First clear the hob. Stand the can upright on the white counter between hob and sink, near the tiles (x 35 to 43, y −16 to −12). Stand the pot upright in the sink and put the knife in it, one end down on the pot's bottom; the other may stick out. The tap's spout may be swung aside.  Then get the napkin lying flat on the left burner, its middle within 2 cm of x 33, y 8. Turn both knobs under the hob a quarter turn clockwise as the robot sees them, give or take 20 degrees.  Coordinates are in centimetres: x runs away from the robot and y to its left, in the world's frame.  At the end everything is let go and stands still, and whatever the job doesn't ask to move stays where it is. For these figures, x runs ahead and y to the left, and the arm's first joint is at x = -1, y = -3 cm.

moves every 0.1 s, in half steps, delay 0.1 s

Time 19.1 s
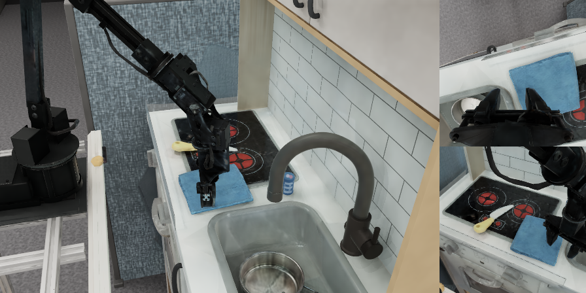C533 R496611393503600502503498600037

R473488644498490500500
R475492641498490500500
R478496637496490502500
R480498617496490500500
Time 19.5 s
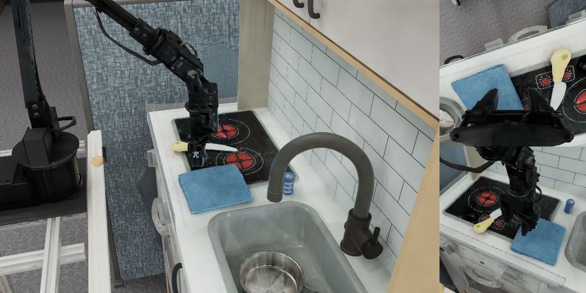C533 R491610419501600503506497600042

R478500597496488500500
R485498564498490500500
R490498541498494500500
R496498521
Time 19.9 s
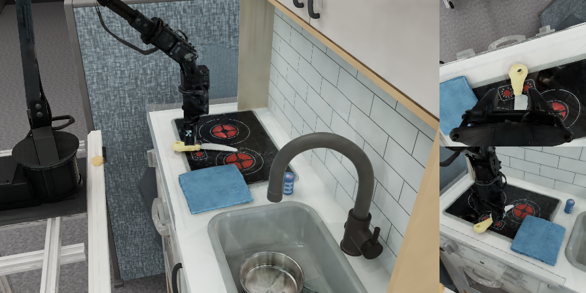C533 R487611434500600502503498600042

R499498510
R500496504
R500496504
R500496504
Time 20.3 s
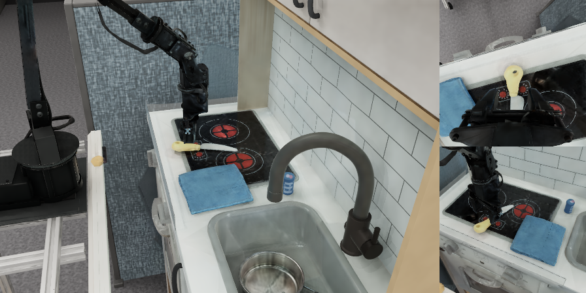C533 R486611435500600502503498600042

R500498504
hold
hold
hold
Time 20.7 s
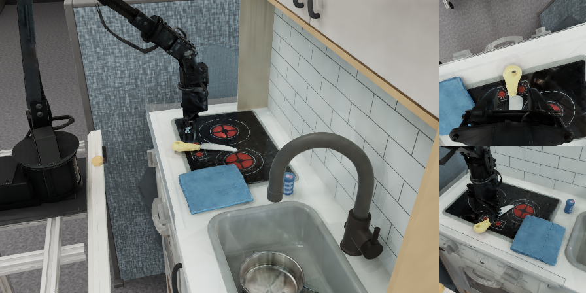C533 R486610436500600501502499600042

hold
R496522500500498502500
R492544499
R494552499
R494546499
R494530497500498504460
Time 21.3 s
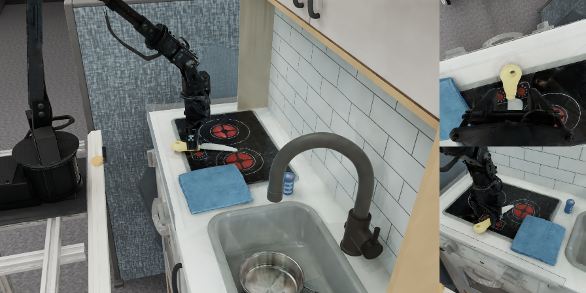C533 R488616436501600501502499600042

R496514498500498502460
R496506500500498502472
R496506498500500502479
R496504498500500502479
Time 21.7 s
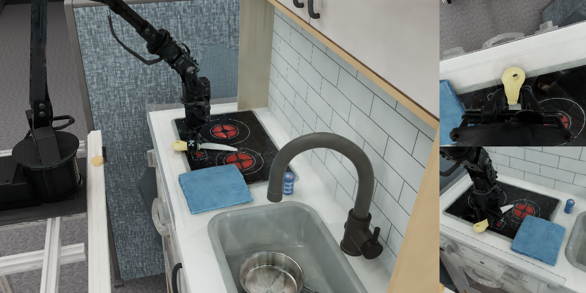C533 R488618436501600501501499600022

R496506498500500502479
R502484500502502498490
R510460501
R510450499
R510448499501502494490
R510464499501502494490
R508478501503502494490
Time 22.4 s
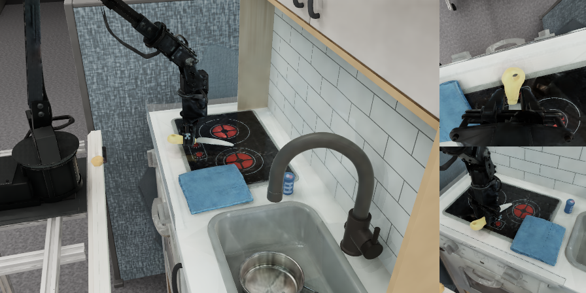C533 R486613436498600500500500600022

R506488499
R506490499
R504490502
R504490502
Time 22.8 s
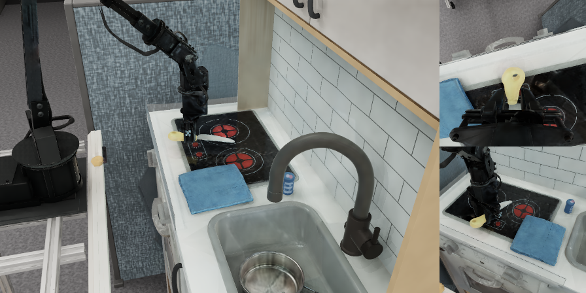C533 R486612436499600500500500600022

R504494500
R502496500
hold
hold
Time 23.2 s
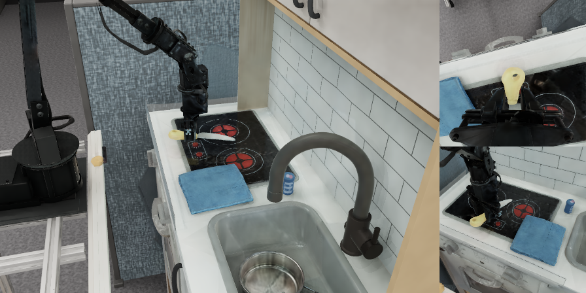C533 R486612436500600501500499600022

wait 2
R500504484498494500490
R499506470498488500490
R506504447500476500490
R515500432502470498490
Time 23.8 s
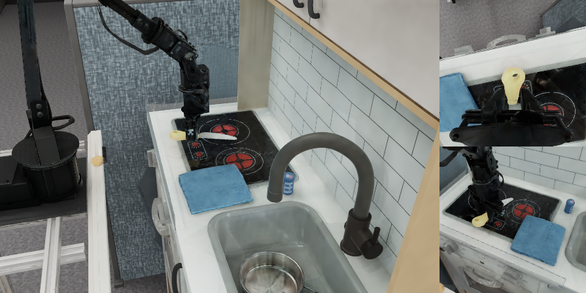C533 R488611434501600501492499600022

R522500401502462496490
R526500383501452494490
R530502368502452496490
R533502360504452498490
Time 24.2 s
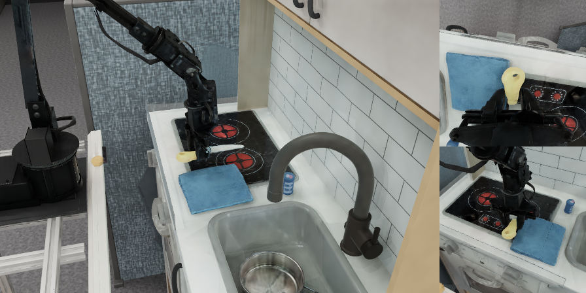C533 R492611416504600501455501589022

R535504358504452498490
R535506359506454495490
R538510361508454497490
R542514365510452495490
